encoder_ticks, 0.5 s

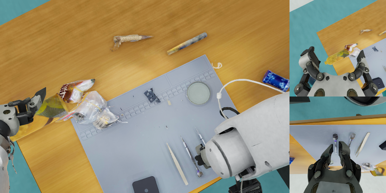R joints 20 -77 -67 -113 -111 -30 4, 269 -150 17, 5 1 -100, -29 96 0, 17. L joints 90 -84 -94 -126 78 -8 -65, 452 254 215, 79 -10 -61, -15 -99 -3, 121. Camera 224 21 916, 23 -4 -97, -17 -99 0
2280,1170,1290,760,790,1710,2095,17,3067,1097,977,611,2939,1958,1311,121

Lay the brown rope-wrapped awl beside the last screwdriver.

2354,1196,1310,708,828,1691,2082,29,3067,1097,977,611,2939,1958,1311,121
